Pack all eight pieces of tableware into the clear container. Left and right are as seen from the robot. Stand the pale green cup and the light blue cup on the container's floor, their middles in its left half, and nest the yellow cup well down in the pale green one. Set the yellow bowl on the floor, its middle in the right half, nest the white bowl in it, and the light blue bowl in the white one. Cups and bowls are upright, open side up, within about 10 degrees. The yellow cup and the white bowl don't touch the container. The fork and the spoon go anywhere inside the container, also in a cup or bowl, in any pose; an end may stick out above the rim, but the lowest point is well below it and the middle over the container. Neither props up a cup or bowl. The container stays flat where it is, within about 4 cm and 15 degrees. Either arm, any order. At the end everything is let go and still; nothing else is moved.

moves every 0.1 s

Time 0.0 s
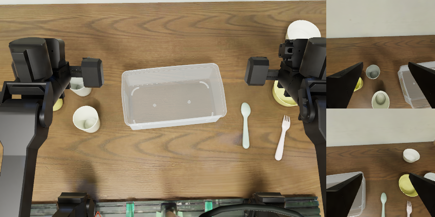C571 R573650333502565576600500497087 L446648332502563578600500498086

R503507503498500499500
R511526510491502496500
R522550517482503492500
R531571518475503490500
R536583513471502489500
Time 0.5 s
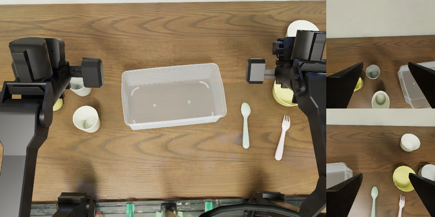C571 R582672338511582555599489496086 L446648332502563578600500498086

R537586505470501490500
R534580497471500492500
R527563492477500494500
R516539492486499497500
R507515497494499498500
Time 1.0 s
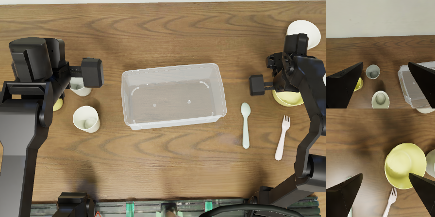C571 R595703336520596521598479503086 L446648332502563578600500498086

R502503500
hold
hold
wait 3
R503510504
R507529509
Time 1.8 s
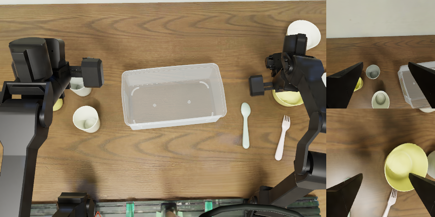C571 R596706337521596520598478503086 L446648332502563578600500498086

R508535509
R504521505
R501504502
hold
hold
hold
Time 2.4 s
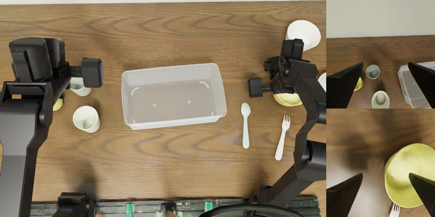C571 R598713338521596520598478503086 L446648332502563578600500498086

R500499500501500500460
R500499500501500500460
R500500500500500500460
R500500500500500500460
R500500500500500500471
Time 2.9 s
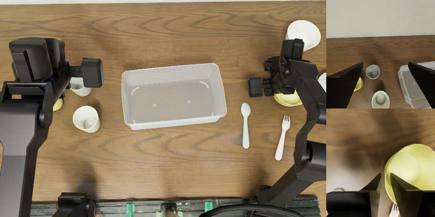C571 R598713339521596520598478503009 L446648332502563578600500498086

R499500500500500500484
hold
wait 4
R500476500
R500453498
R488442497
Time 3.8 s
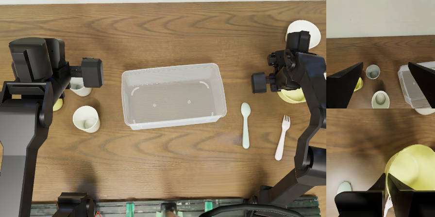C571 R597701338521596520598478503002 L446648332502563578600500498086

R475447494
R463454493
R460457492
R475475495
R492491499
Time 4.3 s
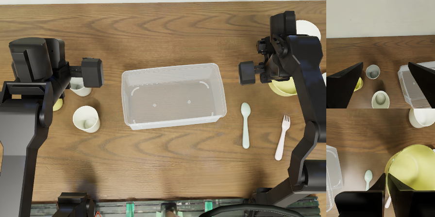C571 R582683336521596520598478503002 L446648332502563578600500498086

R503501500
hold
hold
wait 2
R495500501
R481499503500499501499
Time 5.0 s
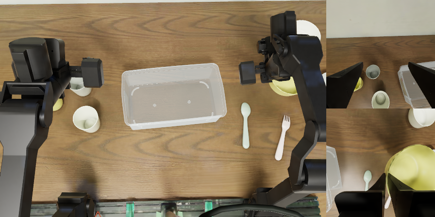C571 R581683337521596521597478503002 L446648332502563578600500498086

R461499506499497501499
R443500505499497501499
R431499502500496500499
R423499496499495500499
R419499489499495500499
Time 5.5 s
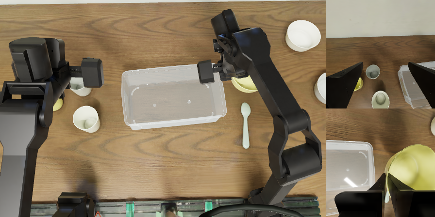C571 R549682338519596521597478511002 L446648332502563578600500498086

R421499483500495500499
R427500478501496500499
R438500477501496500499
R453501479501497499499
R473501486
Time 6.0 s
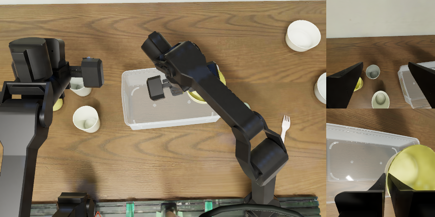C571 R518683328519595523596477518002 L446648332502563578600500498086

R490500494
hold
hold
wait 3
R499507502
R496522505
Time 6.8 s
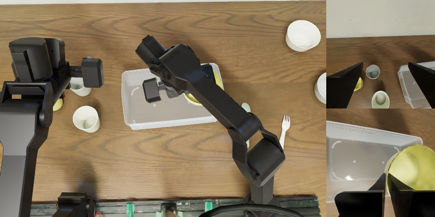C571 R517684327519595523596477517002 L446648332502563578600500498086

R494542508
R494556507
R497558505500500499499
R500551501
R501533500
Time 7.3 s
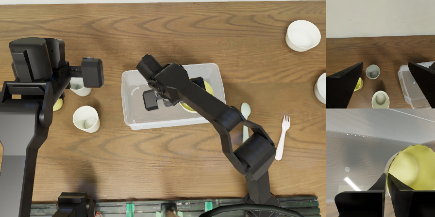C571 R516709329520595523595476517002 L446648332502563578600500498086

R501514500
R500502500
hold
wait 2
R500499500500500500529
R500500500500500500529
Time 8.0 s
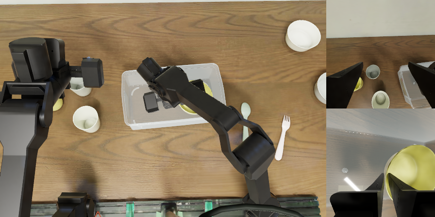C571 R516711329520595523595476517018 L446648332502563578600500498086

R501500501500500500523
hold
hold
hold
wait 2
R500476500
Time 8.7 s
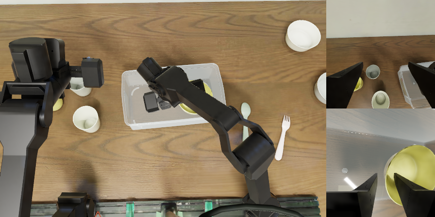C571 R516710330520595523596476517030 L446648332502563578600500498086

R500452499
R511442506506496502500
R522447512512491504500
R532454518516488505500
R536459520516488505500
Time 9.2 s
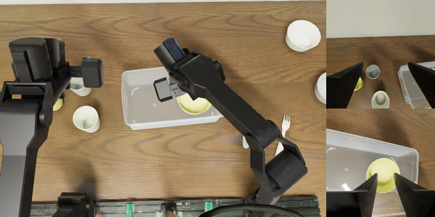C571 R525685335511591540594477525030 L446648332502563578600500498086

R523477513509493503500
R508492505503498501500
R498501499
hold
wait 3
R503501505
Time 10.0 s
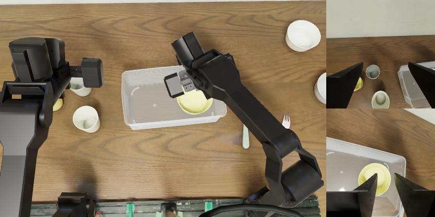C571 R529681337508589546594478528030 L446648332502563578600500498086

R512504519498500500500
R525506537
R540509554498500501500
R557513563
R575516568
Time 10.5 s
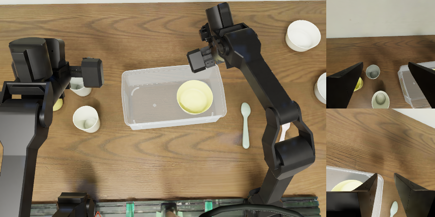C571 R549686360507590543594480527030 L446648332502563578600500498086

R591519566501499501500
R603523558502498500500
R609524545503498500500
R607523531503498499500
R595520518504499499500
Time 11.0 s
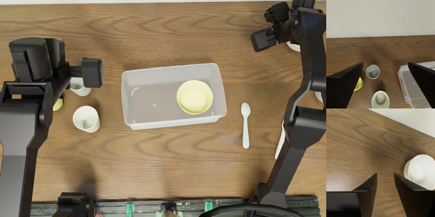C571 R601698382505589546594480529030 L446648332502563578600500498086

R574516509504499499500
R544510504
R517503502
hold
hold
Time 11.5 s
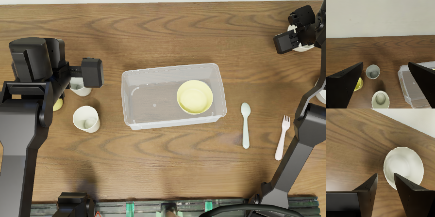C571 R616702383505587548593478529030 L446648332502563578600500498086

hold
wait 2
R501510506
R502528517
R501534519
R500519511
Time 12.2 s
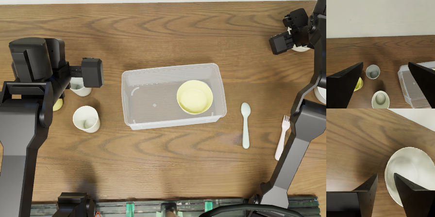C571 R617712388505588548593479529030 L446648332502563578600500498086

R500504503
R500497501
hold
hold
hold
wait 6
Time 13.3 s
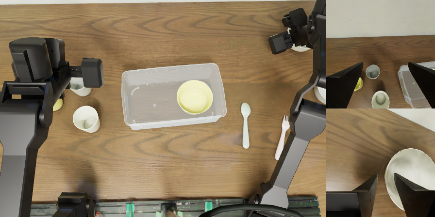C571 R617711389505587549593479529030 L446648332502563578600500498086

R501500500500500500470
R500499500500500500470
R500500500499500500485
hold
hold
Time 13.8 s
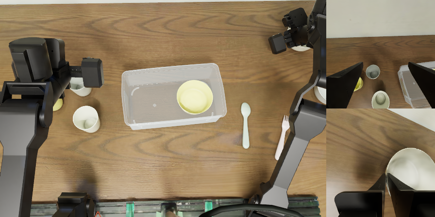C571 R617711389505588548593479529002 L446648332502563578600500498086

hold
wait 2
R485484490
R470469480
R461460476500507500499
R463458477501515500499
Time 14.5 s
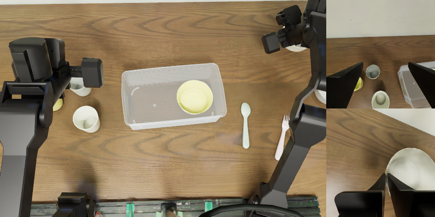C571 R605700382508588547595479524002 L446648332502563578600500498086

R465460476501511500499
R463459476501504500499
R464460476
R464459476
R478476485
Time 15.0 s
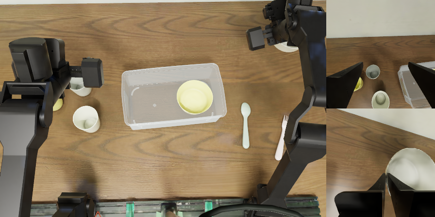C571 R587680371512587547596478517002 L446648332502563577600500498086

R493491496
R502499500
hold
hold
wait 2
R494500499
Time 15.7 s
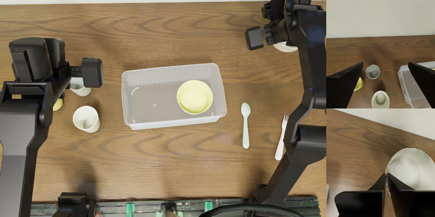C571 R587679370512587547596478517002 L446648332502563577600500498086

R477500496500500501499
R453501490499500502499
R432501482499500503499
R419501473500501502499
R415502463501501502499
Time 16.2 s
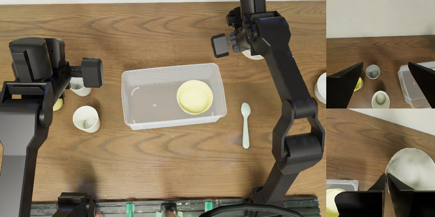C571 R557679362510588547596480517002 L446648332502563577600500498086

R416502455502501502499
R422502449503500503499
R431502445504500503499
R443502446504500503499
R458502452504500503499
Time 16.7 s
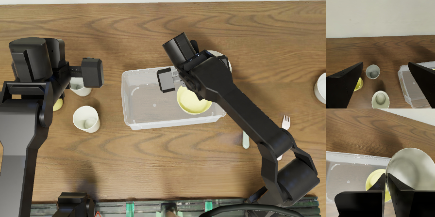C571 R522679337507585552597483516002 L446648332502563577600500498086

R470502462503500502499
R483501477
R494500491
hold
hold
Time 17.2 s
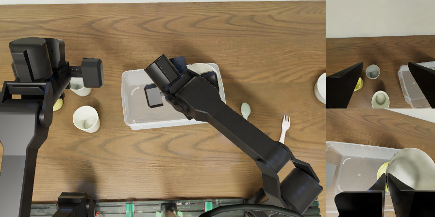C571 R516680329506584554597483515002 L446648332502563577600500498086

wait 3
R499507500499500499499
R500512501497500498499
R499516501496500497499
R499515502496500496499
R498515501496500496499
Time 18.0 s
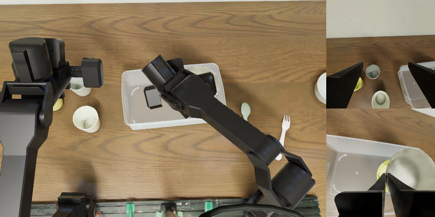C571 R516686329510586549597480516002 L446648332502563577600500498086

R498513501497500497499
R499513501
R500514501
R500515501
R500514500
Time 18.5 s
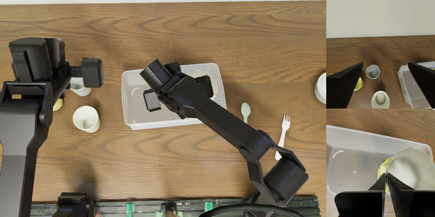C571 R516692329512587548596478517002 L446648332502563577600500498086

R500513500
R499512500
R500510500
R499509500
R500508500
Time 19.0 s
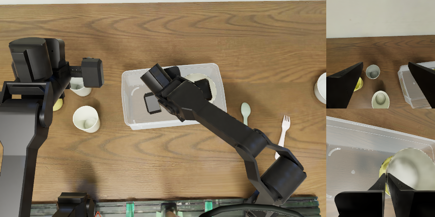C571 R516697329512587548596478517002 L446648332502563577600500498086

R500508501
R500507500
R500506500
R500506500
R500506500
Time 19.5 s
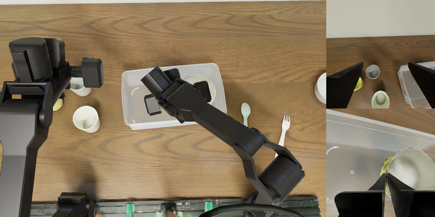C571 R516701329512587548596478517002 L446648332502563577600500498086

R499505500
R500505500
R499505500
R500505500
R499505500
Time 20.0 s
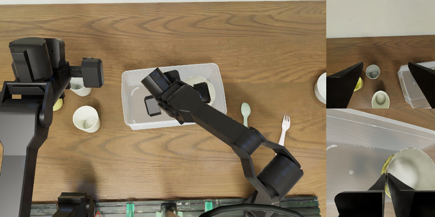C571 R516703329512587548596478517002 L446648332502563577600500498086

R500506500
R500505500
R501505500
R500504500
R499504500
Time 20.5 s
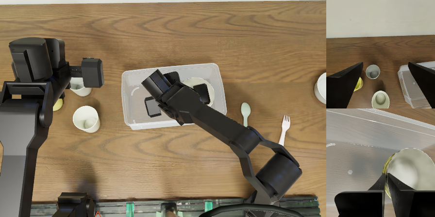C571 R516705329512587548596478517002 L446648332502563577600500498086

hold
hold
hold
hold
R500500500500500500529
R500499500500500500529
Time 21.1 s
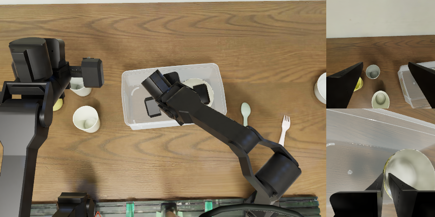C571 R516705329512587548596478517019 L446648332502563577600500498086

R500499500500500500523
hold
hold
hold
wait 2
R500477499
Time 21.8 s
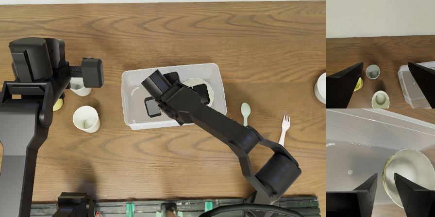C571 R515704329511587548596478517031 L446648332502563577600500498086

R501453499
R514443501498508501500
R527447503495515501500
R520470503497512501500
R506490501499504500500
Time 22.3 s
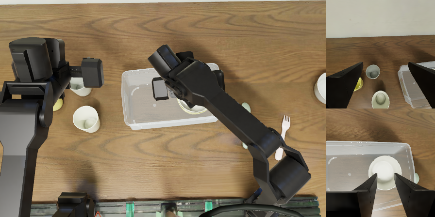C571 R522683330517589543598479504031 L446648332502563577600500498086

R499502499
hold
hold
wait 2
R503500503
R511502510499503500500
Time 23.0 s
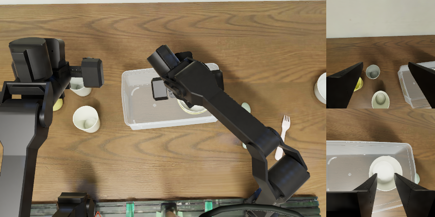C571 R523683331518589542598479504031 L446648332502563578600500498086

R523504520498506499500
R535505529497509499500
R547507534496512499500
R559508538496514500500
R571510538495516500500
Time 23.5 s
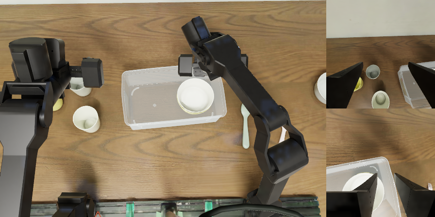C571 R546686346526591533596478486031 L446648332502563578600500498086

R582512535494517500500
R589513529495517500500
R596515521495518501500
R599515512495518502500
R598515503495517502500
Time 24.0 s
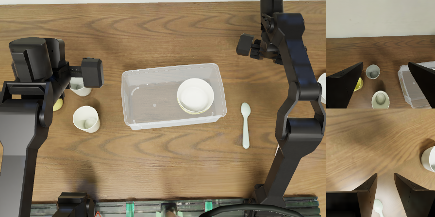C571 R592694357531594515588477459031 L446648332502563578600500498086

R593516494495516502500
R585515488497515502500
R574514484497513503500
R560511483498510503500
R544508486499508502500
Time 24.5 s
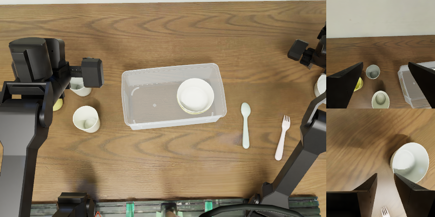C571 R630700349529596503577478441031 L446648332502563578600500498086

R525506491499504501500
R509502497
hold
hold
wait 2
R503511502
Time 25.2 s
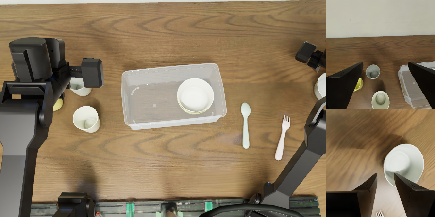C571 R634702348529596502576478439031 L446648332502563578600500498086

R510531502
R511537500
R506522499
R502505499
hold
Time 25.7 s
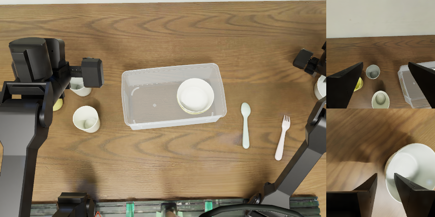C571 R637712348529596502576478439031 L446648332502563578600500498086

hold
hold
R499500500500500500470
R500500500500500500470
R501500500500500500485
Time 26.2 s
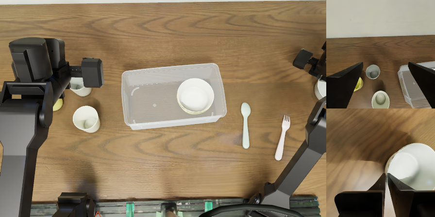C571 R637712348529596502576478439002 L446648332502563577600500498086

hold
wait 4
R494477498
R488454497
R474447495
R461454491
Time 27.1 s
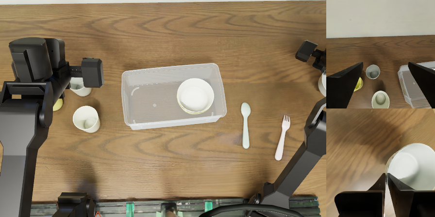C571 R630696347529596502577478440002 L446648332502563577600500498086

R457460491
R457460490
R475476495
R492491498
hold
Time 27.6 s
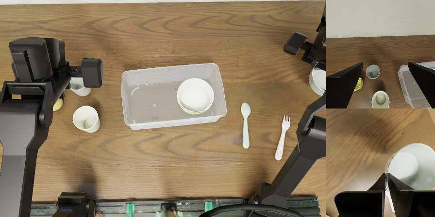C571 R617684344529596502576478439002 L446648332502563577600500498086

hold
hold
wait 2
R495499502
R479499506500496500499
R457499511500490500499
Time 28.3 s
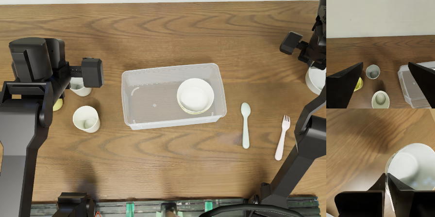C571 R612684346529596503579478443002 L446648332502563577600500498086

R436499513500485501499
R420497512500482501499
R408497506500480501499
R400497497500478501499
R397498487500477500499
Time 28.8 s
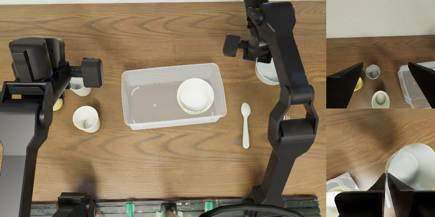C571 R568682349525596512594478473002 L446648332502563577600500498086

R399498477500476500499
R405498468500477501499
R415497463500479501499
R428498462500482501499
R442499464500484500499
